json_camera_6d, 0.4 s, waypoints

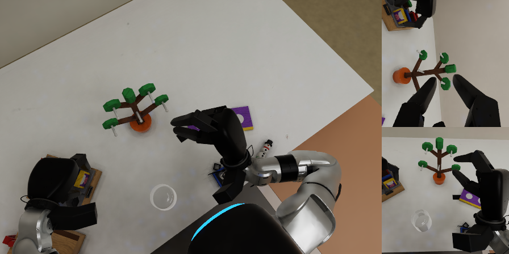R -33 -3 566, -93 -25 26, -7 -58 -81, 27, tips -4 80 145, 2 124 143, -47 55 75. L -290 141 687, 2 34 94, 28 -90 32, 54, tips 14 70 136, 15 140 133, 55 59 66. Camera 765, -1 -32 -95
{"right": {"position": [-0.033, -0.003, 0.566], "rotation": [-0.356, 0.773, -0.525, -0.072, -0.582, -0.810], "gripper": 0.027, "thumb": [-0.004, 0.080, 0.145], "index": [0.002, 0.124, 0.143], "middle": [-0.047, 0.055, 0.075]}, "left": {"position": [-0.290, 0.141, 0.687], "rotation": [-0.960, -0.258, 0.110, 0.281, -0.905, 0.321], "gripper": 0.054, "thumb": [0.014, 0.070, 0.136], "index": [0.015, 0.140, 0.133], "middle": [0.055, 0.059, 0.066]}}

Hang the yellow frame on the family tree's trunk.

{"right": {"position": [-0.032, -0.003, 0.566], "rotation": [-0.355, 0.769, -0.532, -0.066, -0.588, -0.806], "gripper": 0.036, "thumb": [-0.004, 0.081, 0.145], "index": [0.002, 0.122, 0.143], "middle": [-0.047, 0.055, 0.075]}, "left": {"position": [-0.290, 0.140, 0.687], "rotation": [-0.959, -0.264, 0.099, 0.282, -0.906, 0.316], "gripper": 0.062, "thumb": [0.013, 0.071, 0.136], "index": [0.015, 0.140, 0.133], "middle": [0.055, 0.059, 0.066]}}
